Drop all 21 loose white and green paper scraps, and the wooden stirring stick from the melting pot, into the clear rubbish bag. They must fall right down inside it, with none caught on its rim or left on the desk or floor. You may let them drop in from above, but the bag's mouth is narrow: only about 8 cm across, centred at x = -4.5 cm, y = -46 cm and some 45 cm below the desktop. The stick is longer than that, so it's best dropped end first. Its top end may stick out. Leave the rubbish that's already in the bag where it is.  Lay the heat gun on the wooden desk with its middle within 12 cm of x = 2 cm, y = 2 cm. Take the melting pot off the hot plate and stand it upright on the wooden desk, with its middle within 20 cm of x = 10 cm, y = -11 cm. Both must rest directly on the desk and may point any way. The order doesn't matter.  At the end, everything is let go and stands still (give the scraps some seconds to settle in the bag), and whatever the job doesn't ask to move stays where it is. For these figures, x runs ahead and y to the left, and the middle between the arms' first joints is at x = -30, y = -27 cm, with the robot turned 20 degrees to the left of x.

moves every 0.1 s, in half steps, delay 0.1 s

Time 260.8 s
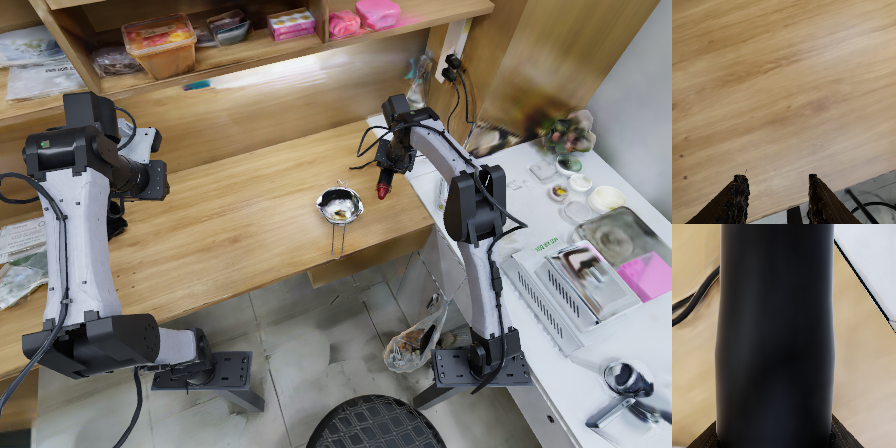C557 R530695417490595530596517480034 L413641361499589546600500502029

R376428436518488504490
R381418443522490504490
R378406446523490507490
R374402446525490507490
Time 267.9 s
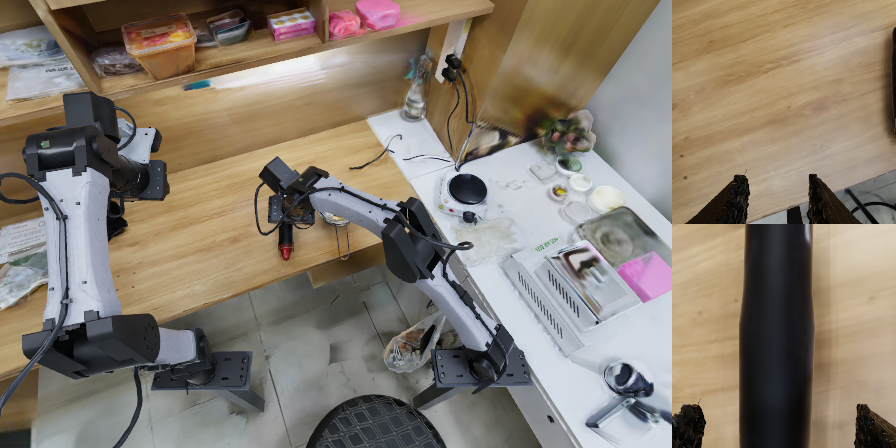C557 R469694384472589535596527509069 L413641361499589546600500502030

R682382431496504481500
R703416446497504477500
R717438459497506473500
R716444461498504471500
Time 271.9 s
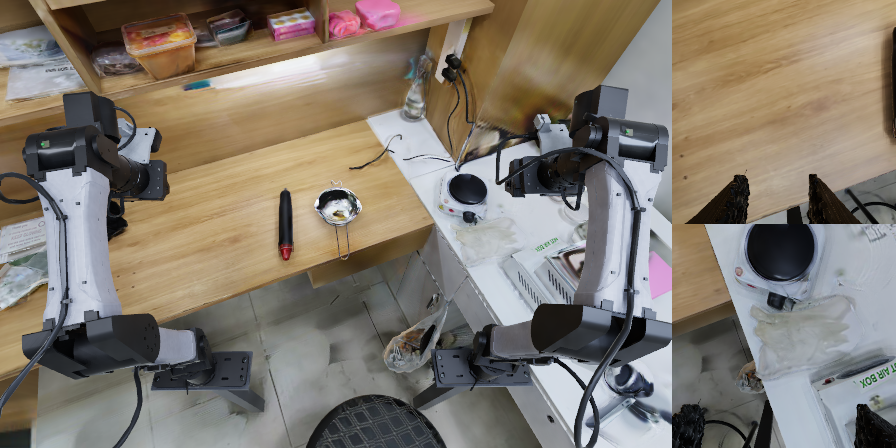C557 R592639361501590544600499500069 L413641361499589546600500502030

hold
hold
hold
hold
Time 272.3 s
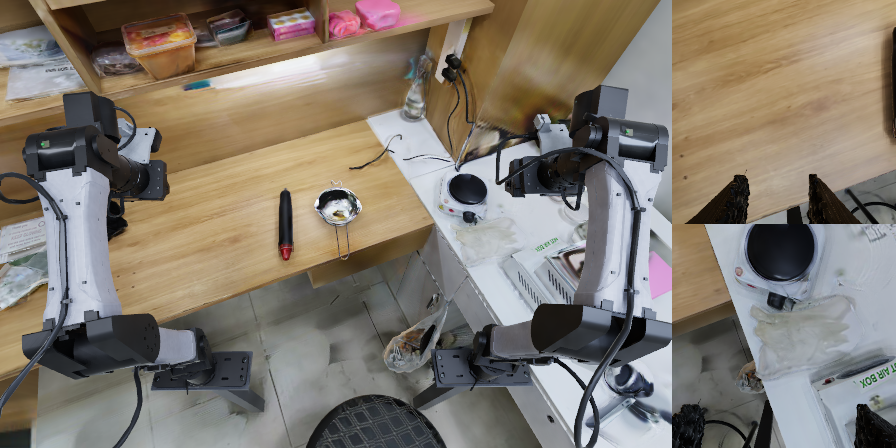C557 R592639361501590544600499500069 L413641361499589546600500502030

done
